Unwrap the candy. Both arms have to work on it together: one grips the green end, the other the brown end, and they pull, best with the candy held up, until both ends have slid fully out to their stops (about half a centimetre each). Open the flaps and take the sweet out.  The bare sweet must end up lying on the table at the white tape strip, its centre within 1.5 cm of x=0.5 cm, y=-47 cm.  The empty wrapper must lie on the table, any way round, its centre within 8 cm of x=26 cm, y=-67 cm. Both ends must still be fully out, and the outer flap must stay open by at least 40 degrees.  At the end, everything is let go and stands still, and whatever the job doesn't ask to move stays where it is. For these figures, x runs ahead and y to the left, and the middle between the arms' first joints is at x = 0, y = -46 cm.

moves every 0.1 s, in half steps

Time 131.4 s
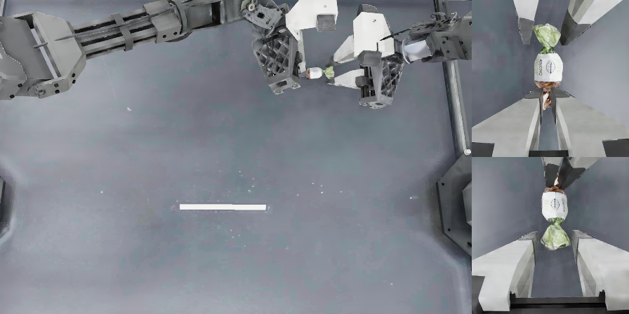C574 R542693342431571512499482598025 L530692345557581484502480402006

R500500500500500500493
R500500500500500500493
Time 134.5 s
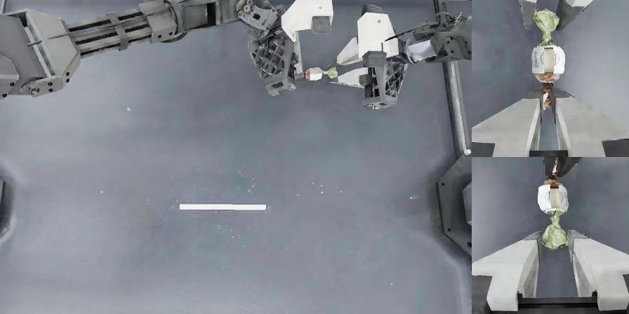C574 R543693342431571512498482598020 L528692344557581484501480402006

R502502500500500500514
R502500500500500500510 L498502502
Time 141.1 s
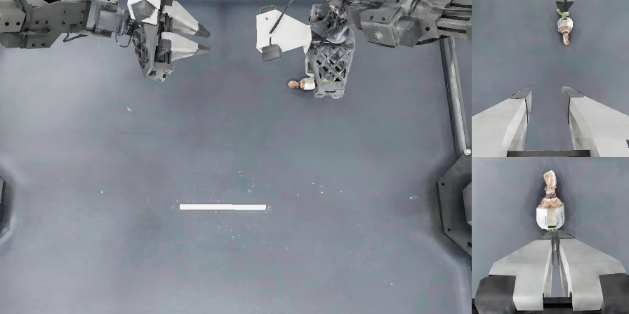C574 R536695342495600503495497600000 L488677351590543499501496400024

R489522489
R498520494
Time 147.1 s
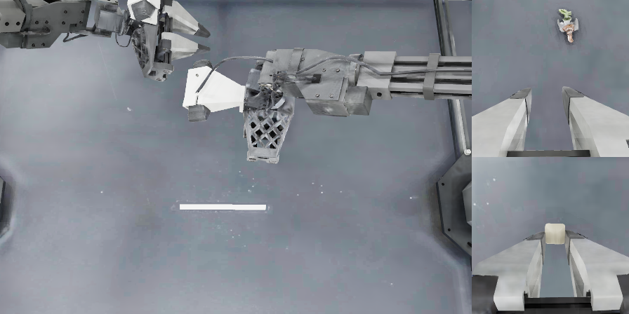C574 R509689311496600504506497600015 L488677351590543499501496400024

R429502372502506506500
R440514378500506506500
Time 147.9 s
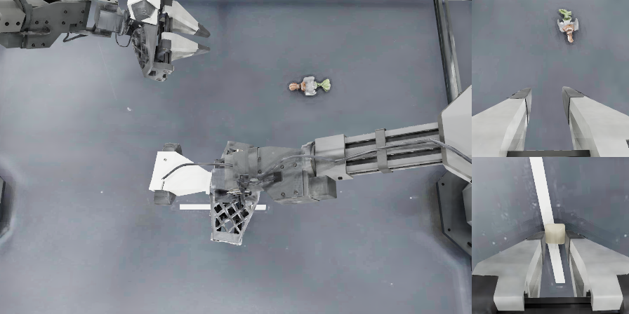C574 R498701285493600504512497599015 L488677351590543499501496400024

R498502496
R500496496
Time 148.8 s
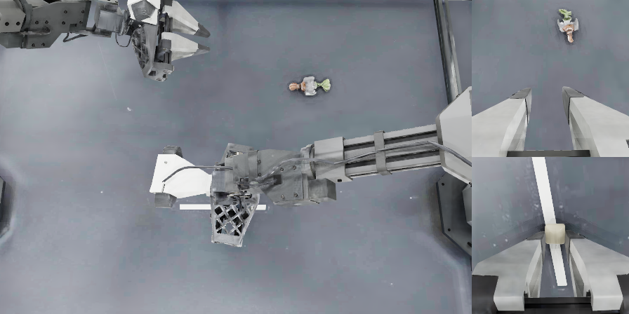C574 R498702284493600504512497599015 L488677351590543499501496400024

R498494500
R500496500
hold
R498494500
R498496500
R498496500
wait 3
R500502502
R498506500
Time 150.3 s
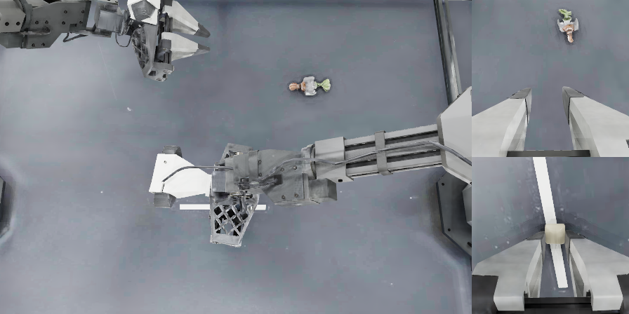C574 R498701284492600504512497599015 L488677351590543499501496400024

R504508500500500498514
R504508502502500498511
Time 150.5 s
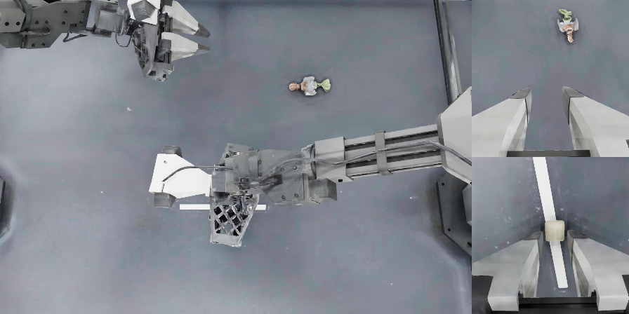C574 R498701284492600504512497599022 L488677351590543499501496400024

R504508502502500498506
R504508500
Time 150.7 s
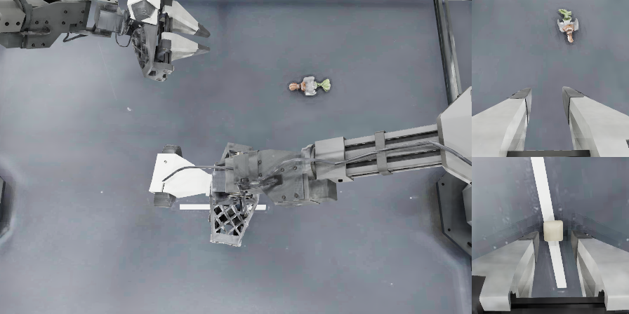C574 R498701285492600505512496599026 L488677351590543499501496400024

R504508498
R502508498
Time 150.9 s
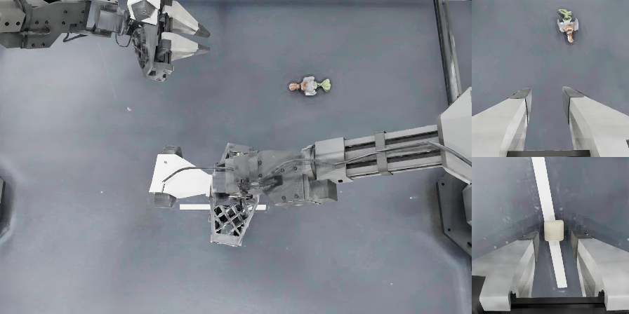C574 R498701284492600505512496599026 L488677351590543499501496400024

R502496500
R502484502
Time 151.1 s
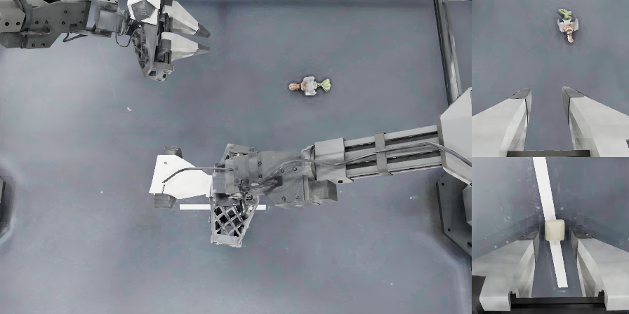C574 R498701284493600505512496599026 L488677351590543499501496400024

R508456501500502506500
R508428501501502516500
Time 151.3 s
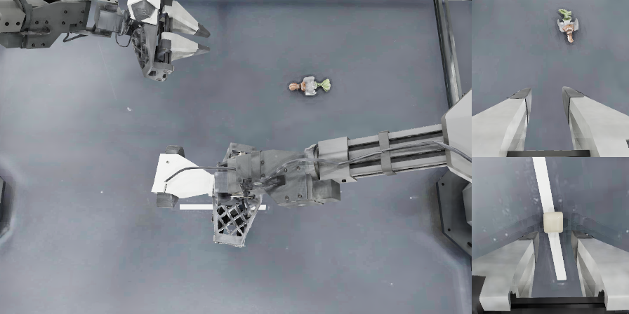C574 R499699284492600505512496599026 L488677351590543499501496400024

R520418503504500528500
R532424502506500534500
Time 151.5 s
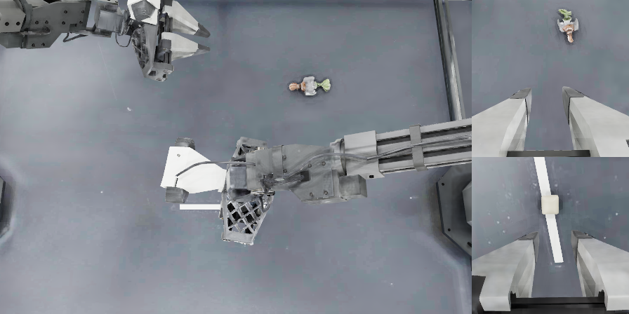C574 R502692285484599506513496599026 L488677351590543499501496400024

R532446500504500534500
R530462498502498528500
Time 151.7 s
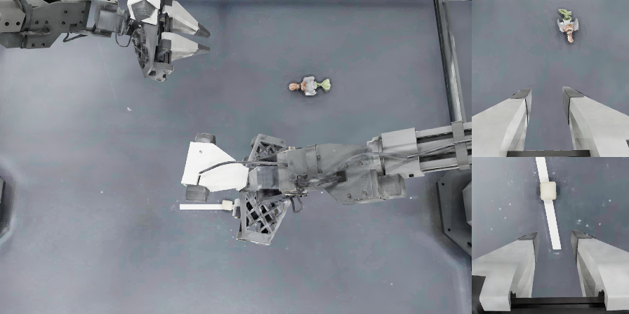C574 R505688284475596508513496599026 L488677351590543499501496400024

R518482501501498518500
R508490499501500508500
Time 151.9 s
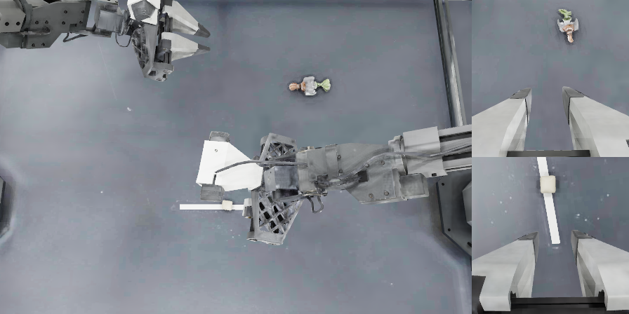C574 R506687284470595508513496599026 L488677351590543499501496400024

R500496500
R498496500
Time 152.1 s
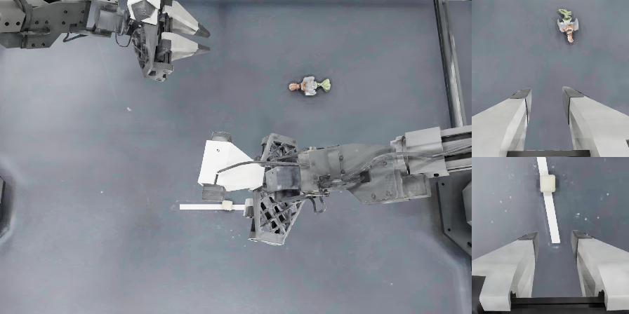C574 R507687284470595508513496599026 L488677351590543499501496400024

hold
R498496500
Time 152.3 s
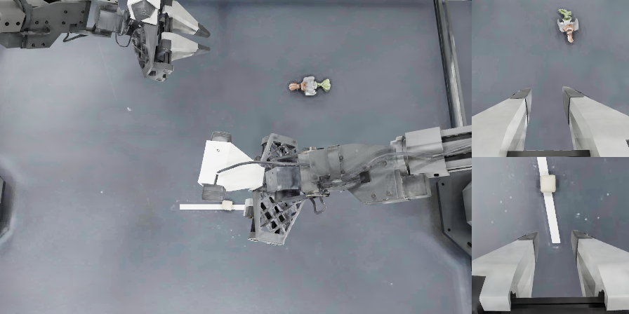C574 R507687284470595508513496599026 L488677351590543499501496400024

hold
hold
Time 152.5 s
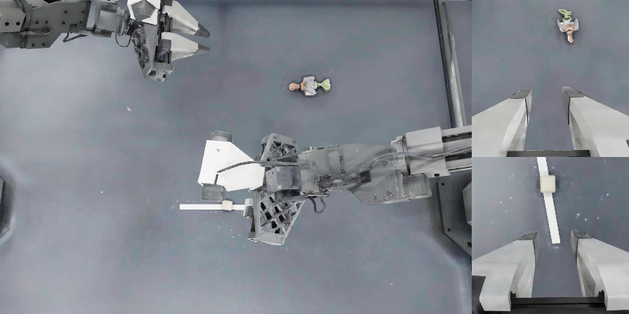C574 R507686284470595508513496599026 L488677351590543499501496400024

hold
hold
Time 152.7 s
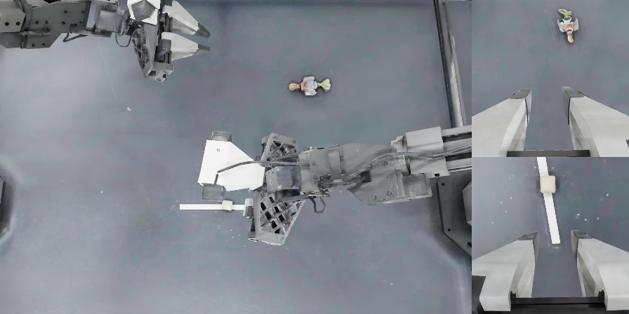C574 R506686284470595508513496599026 L488677351590543499501496400024

hold
hold
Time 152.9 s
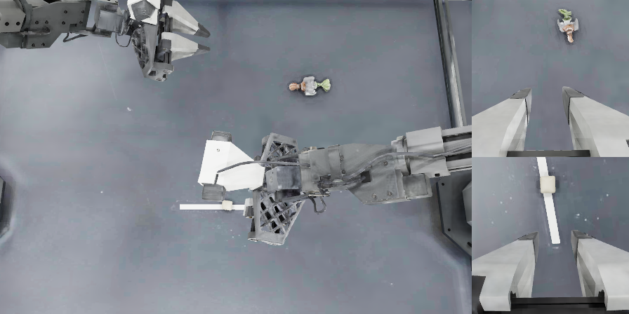C574 R506686284469595508513496599026 L488677351590543499501496400024

hold
hold
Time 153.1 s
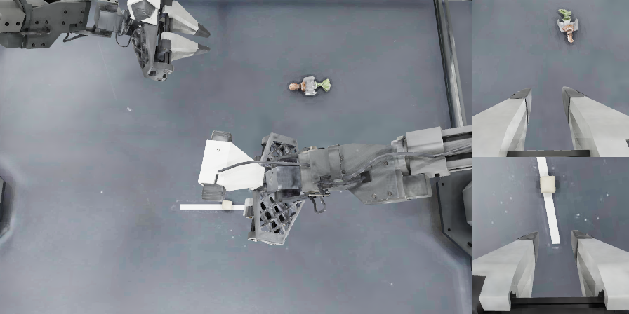C574 R506686284469595508513496599026 L488677351590543499501496400024

hold
hold
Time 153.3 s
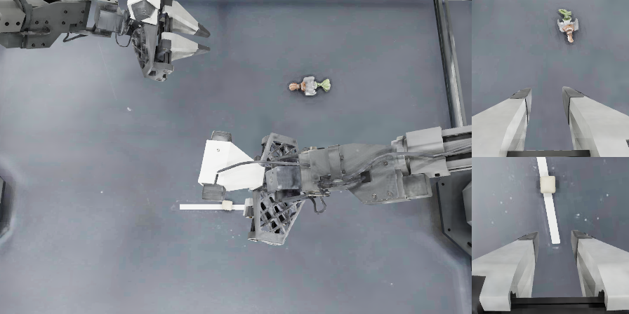C574 R506686284469595508513496599026 L488677351590543499501496400024

done
